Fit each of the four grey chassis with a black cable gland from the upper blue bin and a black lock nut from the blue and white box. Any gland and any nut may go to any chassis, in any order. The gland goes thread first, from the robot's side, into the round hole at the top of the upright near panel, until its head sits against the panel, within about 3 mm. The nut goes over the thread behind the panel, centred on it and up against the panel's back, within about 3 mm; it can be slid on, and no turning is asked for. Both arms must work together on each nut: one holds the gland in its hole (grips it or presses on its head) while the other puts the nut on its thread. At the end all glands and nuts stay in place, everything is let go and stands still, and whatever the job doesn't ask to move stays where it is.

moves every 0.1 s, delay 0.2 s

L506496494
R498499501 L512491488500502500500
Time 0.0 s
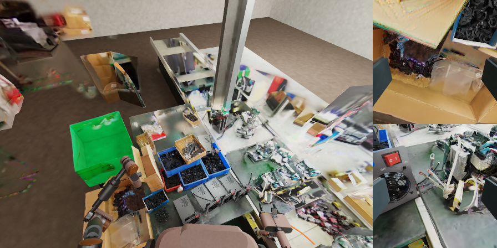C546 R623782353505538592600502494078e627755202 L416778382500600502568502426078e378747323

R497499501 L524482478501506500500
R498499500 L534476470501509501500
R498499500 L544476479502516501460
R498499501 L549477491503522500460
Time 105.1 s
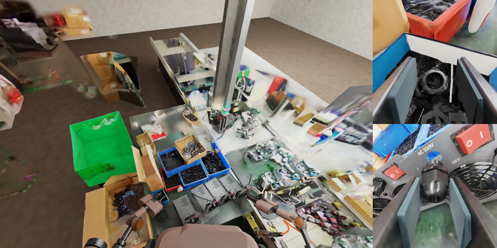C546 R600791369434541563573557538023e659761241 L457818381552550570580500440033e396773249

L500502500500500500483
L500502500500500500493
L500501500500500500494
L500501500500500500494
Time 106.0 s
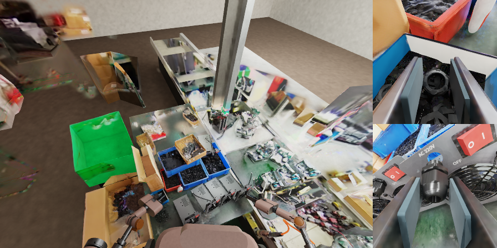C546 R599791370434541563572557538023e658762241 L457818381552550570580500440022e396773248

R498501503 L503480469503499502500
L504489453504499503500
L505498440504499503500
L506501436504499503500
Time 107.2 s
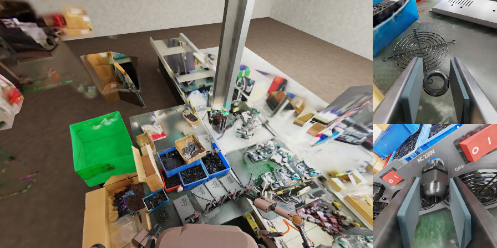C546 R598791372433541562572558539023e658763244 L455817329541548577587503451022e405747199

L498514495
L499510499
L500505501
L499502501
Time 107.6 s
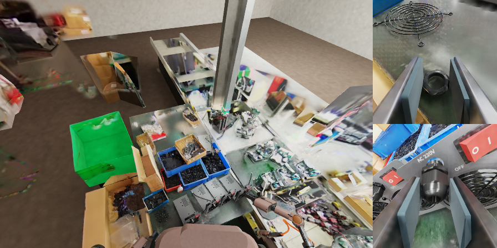C546 R598791372433541562572558539023e658763244 L454825322540550577589500454022e404744197

L499501501
hold
hold
hold
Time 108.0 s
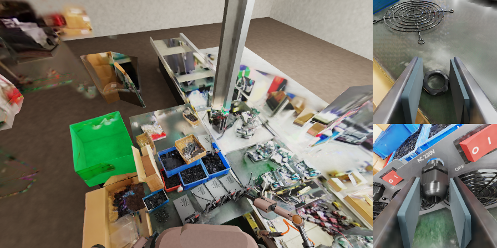C546 R598791372433541562572558539023e658763244 L453826323540550577589500454022e403745197

R500500501
hold
R499500502
R499500502
R498500502
R499500502
R498500503
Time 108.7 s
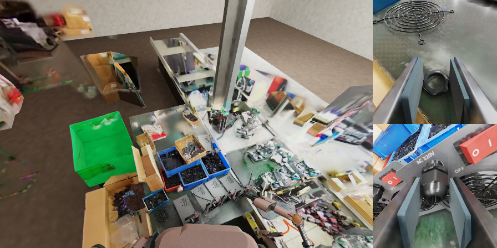C546 R598791373433541562572558539023e657763245 L453826323540549577589500455022e403745197

R499500503
R498500503
R498500503
R498500503
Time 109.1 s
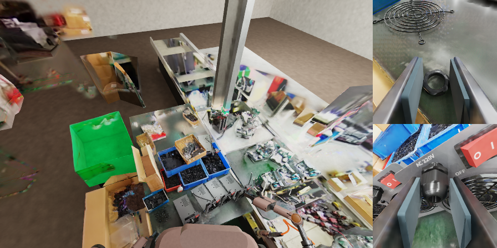C546 R597791374433541562572558539023e657763245 L453826323540549577589500455022e403745197

R499500502
hold
hold
hold
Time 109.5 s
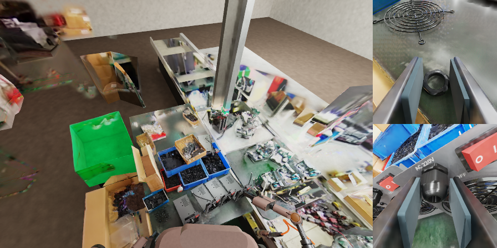C546 R597792374433541562572558539023e657764246 L453826323540549577589500455022e403745197

hold
R500500501500500500514 L500500500500500500514
R500500501500500500513 L500499500500500500512
R500500500500500500505 L501499500
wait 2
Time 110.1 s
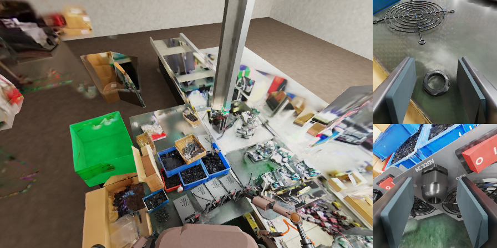C546 R597791375433541562572558539036e657764246 L453826323540550577589500455034e403745197

hold
R501499499 L501500500
R502498498 L501501499
R507495493 L501494499
R510493488 L500487499
R511484484 L502478505501500501500
R511477481 L505472510502501502500
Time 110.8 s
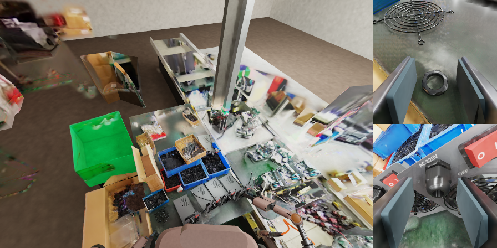C546 R597791373433541562571558539036e658763245 L453825323540550577589499455034e404745197

R505468482 L514471529506502504500
R499462485501499499500 L522474544509503506500
R481469483506495497500 L527475557511503508500
R467480480508491495500 L529476562512504509500
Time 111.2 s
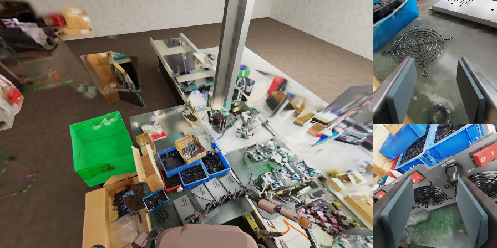C546 R599778365432540562571559539035e663758239 L458814332539547579587508452034e413747199

R449493476510487493500 L527472562510503510500e533532541
R438501474513485492500 L524468560508503510500
R433504473514484492500 L518460558505503512500
R434504474513484492500 L512455557501501512500
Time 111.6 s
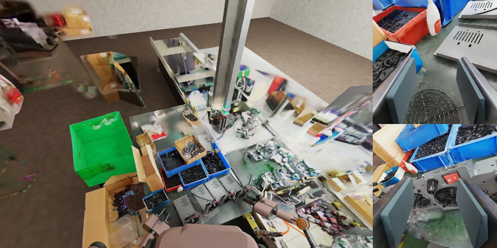C546 R585773358428540557569546556035e663758239 L469805353537541583583525450034e427758211

R435503476511486493500 L509450557500500512500
R435503477509488494500e467521511 L509449557500500511500e505529574
R435502479507491496500e460522509 L508450557500503513540e492528587
R436501481505493497500 L508451557500506515540
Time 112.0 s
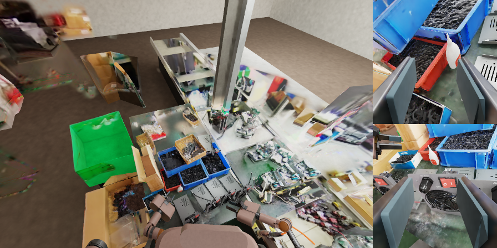C546 R558775349422540548560527575035e654764243 L474789375532547583577539449034e440768233

R436500481504494497500 L506454558499511517525
R436500482503495497500 L503457559498515518500e458501624
R436500482503495497500 L501459561497517519500e442485630
R437500481504495497500 L497461562497519522500
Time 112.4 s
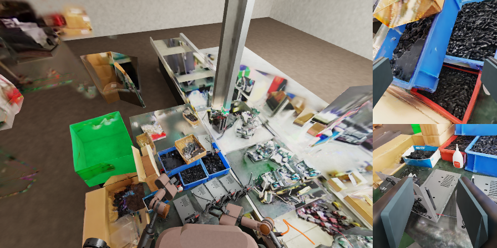C546 R532777343420542543554518582035e637772247 L479771397530555578560553439077e437774272

R437500481504494497500 L498461562497519521500
R436501481503494497500 L499462561497518519500e465437597
R436501481503495497500 L504468563500516518500e469435581
R436500481503495497500 L505474566504515518500
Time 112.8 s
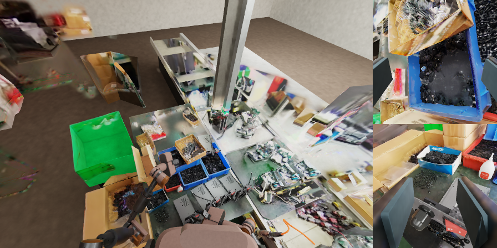C546 R507778336419544540549511587035e618776250 L480758421532568566524562425077e423761318

R436500481503495497500 L512481566506513515500
R437500481503495497500 L516485567507511513500
R440505481503495498500e465496513 L518487567508512513500e509442537
R443510481503495499500e473496516 L519487567508512513500e514437534
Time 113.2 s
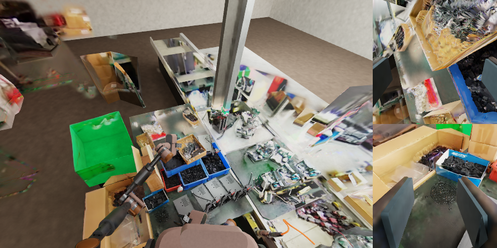C546 R481779330419547536543505590035e599776253 L485749447529571564492569428077e419737344

R454526481504496501500 L515487565508511513500
R463539481503498503500 L516487562508510512500
R475549484501499503500 L513490545505507508500
R483551487501500502500e506502509 L509492529503504505500
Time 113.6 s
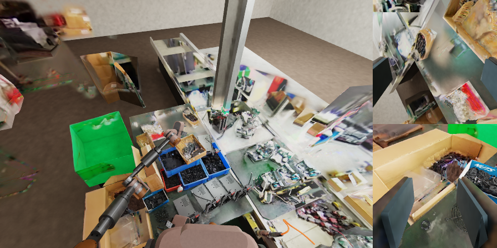C546 R460785324417545534539501592035e589775257 L493744474529568568467573441077e428714355

R491549494e507502513 L505497514501502502500
R496548497 L502498504
R498539500 L501498500
R499531500
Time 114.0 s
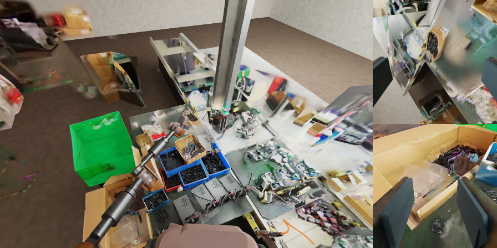C546 R453807320416542535539501592035e590776259 L497742485528566569459574446077e441696358

R500518500
R500509500
R500503500
Le496497501
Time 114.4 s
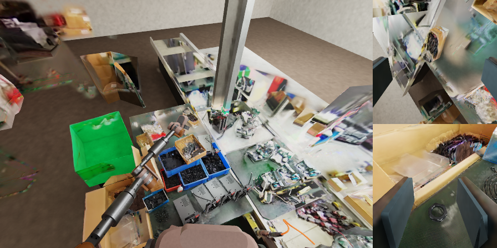C546 R453816320416542535539501592035e591776263 L497742484528567569459573446077e441695358

Le496497501
hold
hold
hold
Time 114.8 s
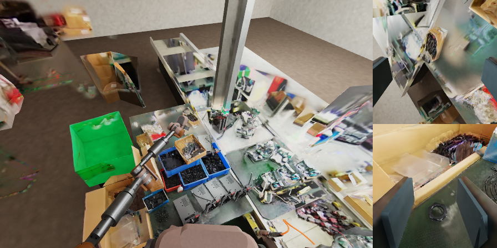C546 R453816320416542535539501592035e591776263 L497743484528567569459573446077e440695358

hold
Le499500500
L500500500500499499500e499501500
L500499500499499497500e499501500
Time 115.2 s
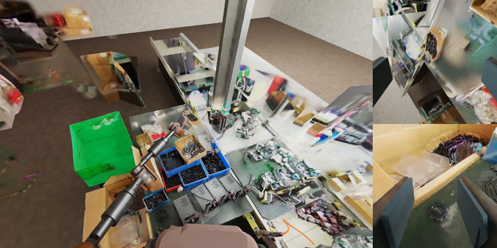C546 R453816320416542535539501592035e591776263 L497742484529567569459573446077e440695358

L500499501499498496500e500500500
L499499501498497494500e499501500
L499498501498497493500e499502500
L499497501497496491500e498502500
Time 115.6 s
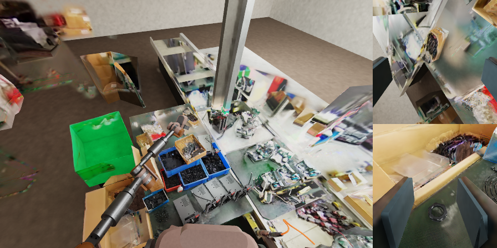C546 R453816320416542535539501592035e591776263 L497742484530566569463574444077e440695358

L499497501497495490500e498502500
L499497502496494488500e498503500
L498496502496494487500e499502500
L497497502496494486500e497504500
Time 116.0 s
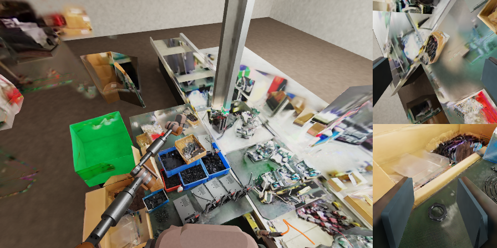C546 R453816320416542535539501592035e591776263 L496740485535565568478576439077e439696358

L497496502496494485500e497504499
L497495502494493484500e499502499
L496496502494492483500e500500499
L496495503494491481500e499504499
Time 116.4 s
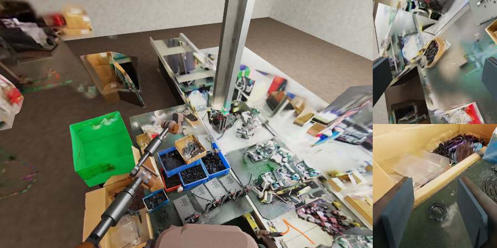C546 R453816320416542535539501592035e591776263 L495739486541562566496574433077e439697358

L497495503494491480500e499503499
L496497502492491480500e499501499
L495497503492491479500e499500500
L495496503492491478500e499502499
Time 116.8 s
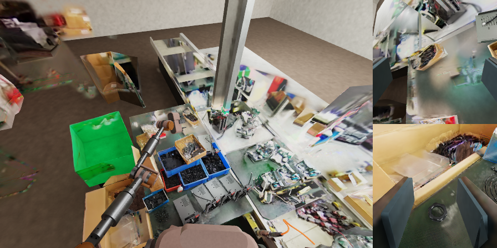C546 R453816320416542535539501592035e591776263 L494737487549557566523564427077e438699357

L495496503492491477500e500504498
L495497502491491476500e500505498
L494497503491490475500e501505498
L494497503491490474500e502506498
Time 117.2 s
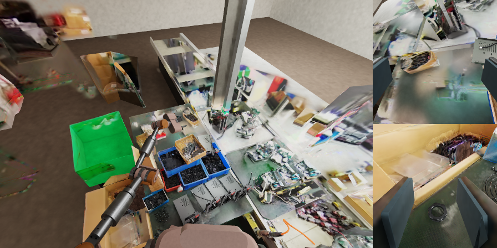C546 R453816320416542535539501592035e591776263 L492735488557549566550543425077e438699357

L494498502490490473500e502505498
L494498502489490473500e502504498
L494498502489490473500e502504498
L494498502490491472500e502504498
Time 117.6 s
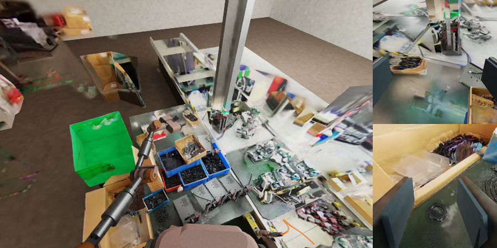C546 R453816320416542535539501592035e591776263 L489735489563537568570510429077e439701356

L494499502490491471500e502504498
L494500502489491471500e503503498
L494500502488491470500e505503498
L494500502488491470500e506503497
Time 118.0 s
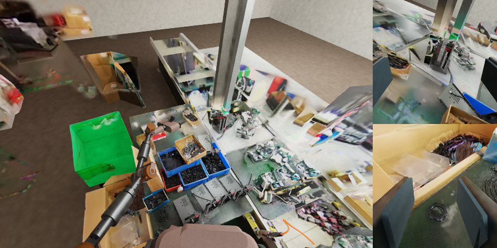C546 R453816320416542535539501592035e591776263 L487734490566523572575470441077e440703355

L494500502489491470500e508502497
L494501501489491469500e508502497
L495501501489491468500e508501497
L496502500489492468500e507500498
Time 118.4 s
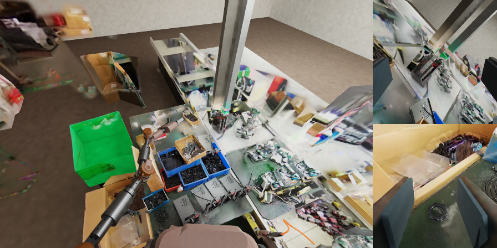C546 R453816320416542535539501592035e591776263 L485734491563508577560432459077e442704354

L496502500489492468500e507500498
L496502501489492468500e507500498
L496502501489493468500e506499498
L496502500490493467500e506499499
